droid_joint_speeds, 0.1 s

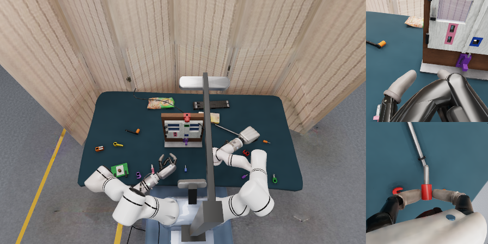R joints 51 -109 42 -83 -14 121 -70, 427 -363 143, 28 -33 -90, 58 -69 43, 15, tips 14 96 115, 4 115 148, -8 78 94, -25 82 77, -43 76 77. L joints -33 -95 18 -88 107 86 125, 305 126 161, 90 7 -43, 10 -99 5, 30, tips 20 94 119, 44 120 142, 34 75 79, 51 74 70, 61 80 51. Camera -129 49 1255, 51 -2 -86, -2 -100 0

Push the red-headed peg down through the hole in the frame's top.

[0.09, 0.02, -0.20, -0.11, -0.10, 0.06, -0.08, 1.00, 0.000, 0.000, 0.000, 0.000, 0.000, 0.000, 0.000, 0.000, 0.000, 0.000, 0.000, 0.000, 0.000, 0.000, 0.000, 0.20, -0.02, 0.15, 0.13, 0.03, 0.06, -0.20, 0.72, 0.000, 0.000, 0.000, 0.000, 0.000, 0.000, 0.000, 0.000, 0.000, 0.000, 0.000, 0.000, 0.000, 0.000, 0.000]
